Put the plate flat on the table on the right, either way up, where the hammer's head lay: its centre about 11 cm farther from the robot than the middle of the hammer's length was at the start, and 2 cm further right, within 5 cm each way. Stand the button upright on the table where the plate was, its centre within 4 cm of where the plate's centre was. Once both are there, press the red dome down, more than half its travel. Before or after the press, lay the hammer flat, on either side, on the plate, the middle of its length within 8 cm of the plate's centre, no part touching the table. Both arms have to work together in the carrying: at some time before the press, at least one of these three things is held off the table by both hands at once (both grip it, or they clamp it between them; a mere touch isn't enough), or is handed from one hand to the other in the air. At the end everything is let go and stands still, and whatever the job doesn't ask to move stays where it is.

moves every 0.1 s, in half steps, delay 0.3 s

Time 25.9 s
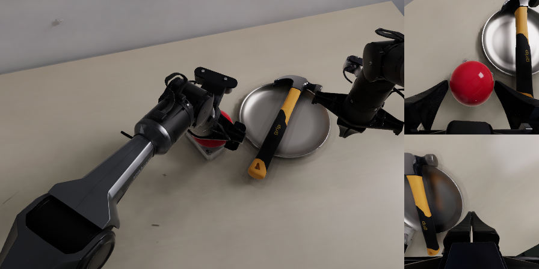C557 R573663357504600506590499456000 L505668359516592537591501458099

L504504507502500499460
L503506505502500499460
L501506502501500498460
L501506502500500500460
L500474500
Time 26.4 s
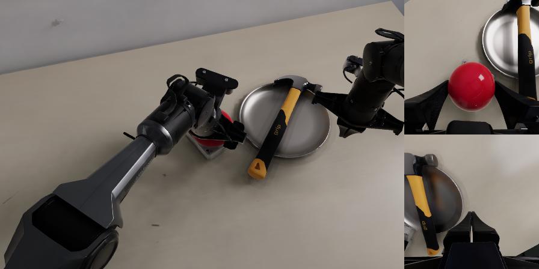C557 R573663357504600506590499456000 L506669360516591537591501458090

L500444500
L497448497
L499454498
L500466500
L501468502
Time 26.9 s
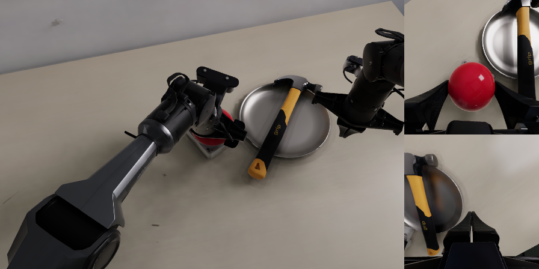C557 R573663357504600506590499456000 L506668361516592536591501458090

L501468502
L501472502
L501480502
L499488502
L500496500
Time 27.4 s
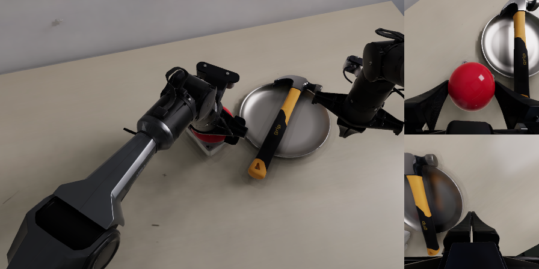C557 R573663357504600506590499456000 L506665361516592536591501458090

hold
hold
hold
R500520500 L470502504500494500490
R500540500 L441502511500486500490
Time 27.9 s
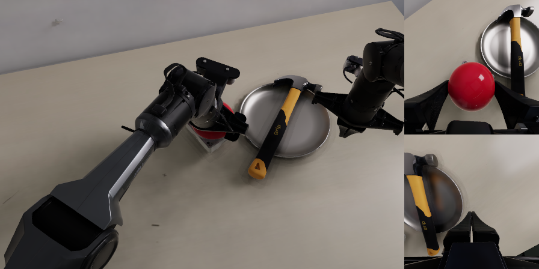C557 R573663357504600506590499456000 L506662361516591537591501458090

R500542500 L438502515501486498490
R500546500 L430500523502484499490
R498548501 L423500523502484499490
R497550503 L418500522502484499490
R498538501 L442502518502488499490
R484526506 L440502517502488501490
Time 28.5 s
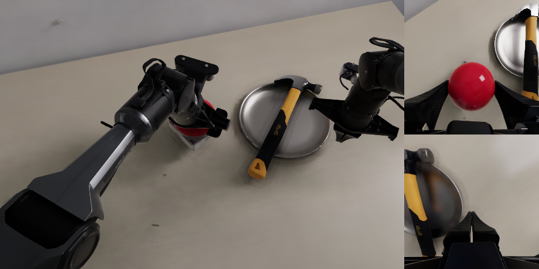C557 R573669357504600507590500457000 L495662362513592537593501464090

R472518511 L436502516502488501490
R462514519 L423502517502486501490
R470508519 L442502516502490501490
R468506518 L437502518502488501490
R464504517 L431502517502488501490
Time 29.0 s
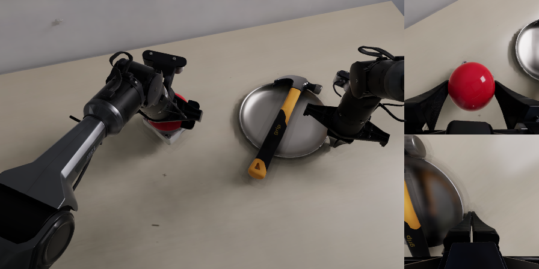C557 R570675358503600506590500456000 L481662365510592538596501473090

R453504523 L421502518502486501490
R462504517 L440502515502490501490
R462504517 L438502517502490501490
R460504518 L434502516502490501490
R453504521 L423504517502488501490
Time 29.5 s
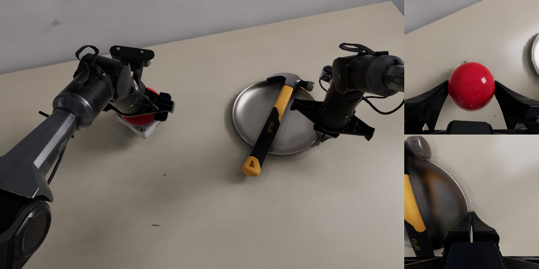C557 R565675362504600507590500456000 L467661369506592539598501483090

R461504514 L441504513502490499490
R461502514 L438506515502490499490
R461504514 L438506515502492499490
R458504518 L438508517500494500490
R461504514 L442508516500494500490
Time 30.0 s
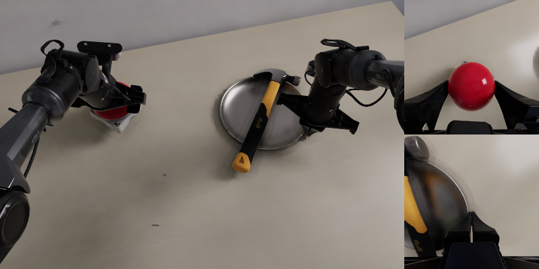C557 R558675365504600507590500456000 L453661372503592540600501491090

R466504512 L458520511
R471502509 L474532505
R475502508 L484540504
R478504506 L489540503
R480504507 L489538503
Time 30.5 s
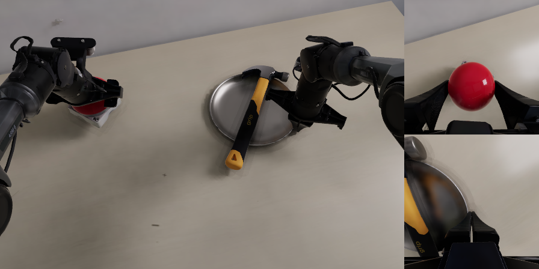C557 R553676368504600507590499456000 L441661374501591541600501495090

R480504505 L489534501
R480504505 L489532501
R478504505 L491532502
R481504503 L491532502
R483504502 L496526501500500500514
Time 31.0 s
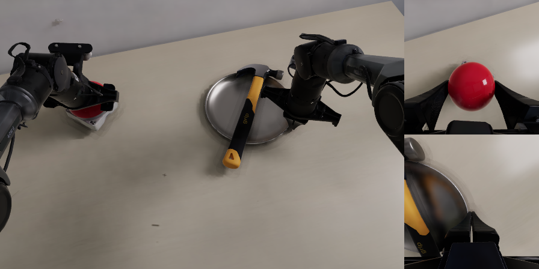C557 R551676369504600507590499456000 L439665375501591541600501495090

R485504500 L498522499500500500511
R487504501 L500518500500500500509
R488504499 L499520496
R488504499 L500522494
R490502499 L500524492
